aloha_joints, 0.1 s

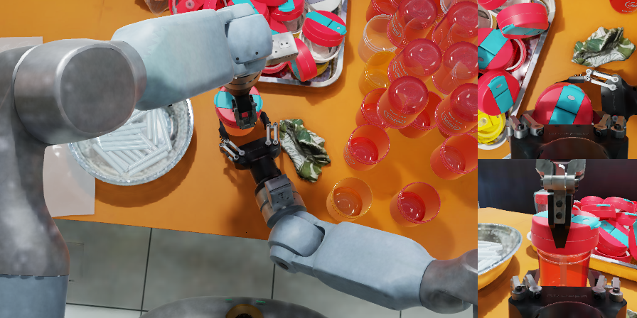R joints -22 66 -69 72 56 24 39, 527 25 44, 86 39 -34, 41 -91 0, 72. L joints -40 -92 119 -65 -98 38 22, 524 24 111, 0 0 -100, -95 -31 -1, 81. Camera 171 4 1228, 22 1 -98, 5 -100 0
[-0.692, -1.610, 2.084, -1.136, -1.713, 0.658, 0.381, 0.79, -0.392, 1.153, -1.199, 1.263, 0.978, 0.420, 0.685, 0.69]

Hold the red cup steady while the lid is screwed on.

[-0.679, -1.613, 2.086, -1.127, -1.711, 0.653, 0.376, 0.66, -0.392, 1.153, -1.199, 1.263, 0.978, 0.420, 0.685, 0.56]
